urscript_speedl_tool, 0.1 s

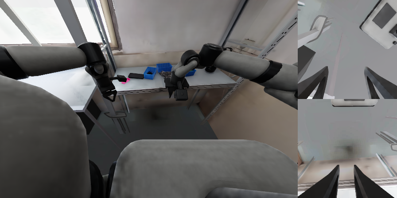R 126 310 322, 1 100 1, -100 1 1, 23. L -217 337 341, 0 100 0, 58 0 -82, 59. Base. Camera 429, 0 72 69, 100 0 0

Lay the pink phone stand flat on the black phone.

speedl(in_tool([0.000, 0.000, 0.000, 0.00, 0.00, 0.00]), a=5) # right
rq_move(190) # right
speedl(in_tool([0.000, 0.000, 0.000, 0.00, 0.00, 0.00]), a=5) # left
rq_move(84) # left
set_base([0.047, -0.012, 0.00])
